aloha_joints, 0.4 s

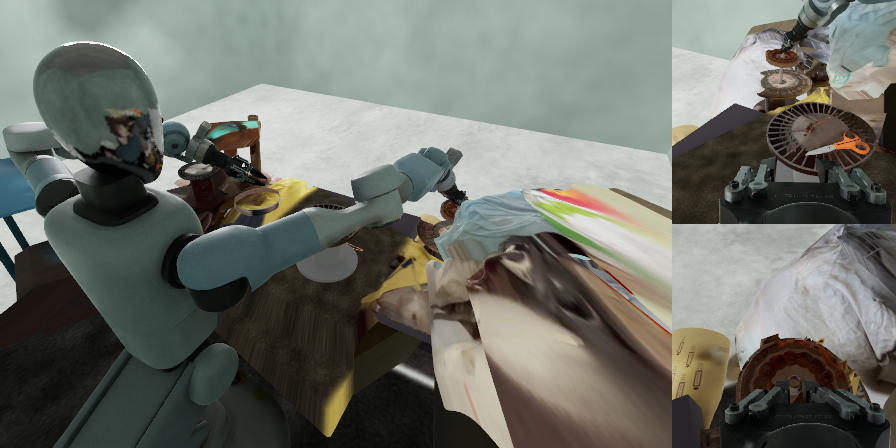R joints 40 60 -94 33 137 -33 25, 843 -467 141, 63 -25 -73, -37 -93 0, 14. L joints 130 17 -102 -111 -81 24 26, 503 102 241, 41 -76 -50, -88 -48 0, 42. Camera -319 -633 841, 71 40 -58, 49 -87 0
[2.262, 0.300, -1.777, -1.945, -1.421, 0.416, 0.451, 0.41, 0.700, 1.046, -1.640, 0.584, 2.390, -0.582, 0.440, 0.14]

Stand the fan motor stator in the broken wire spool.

[2.262, 0.300, -1.777, -1.945, -1.421, 0.416, 0.451, 0.40, 0.646, 1.064, -1.644, 0.543, 2.386, -0.562, 0.408, 0.00]
